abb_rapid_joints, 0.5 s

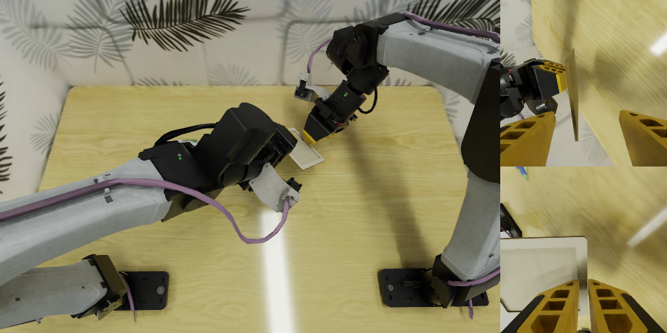R joints 21 123 94 -74 -38 -21, 296 -84 78, -40 51 -76, 46 -61 -65, 8. L joints -53 81 48 -11 0 90, 234 1 133, 44 -57 -70, -42 56 -71, 65. Camera 9 53 633, 37 -1 -93, -1 -100 1
T_ROB_R: MoveAbsJ [21.5,123.2,93.5,-74.1,-38.2,-20.5], vmax, fine, tool0;
T_ROB_R: g_MoveTo 8.4;
T_ROB_L: MoveAbsJ [-53.0,80.9,48.0,-11.4,-0.3,90.0], vmax, fine, tool0;
T_ROB_L: g_MoveTo 65.2;

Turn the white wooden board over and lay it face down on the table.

T_ROB_R: MoveAbsJ [21.5,123.1,93.5,-74.1,-38.2,-20.5], vmax, fine, tool0;
T_ROB_R: g_MoveTo 5.0;
T_ROB_L: MoveAbsJ [-53.7,85.5,48.8,-4.9,-0.5,89.9], vmax, fine, tool0;
T_ROB_L: g_MoveTo 65.6;
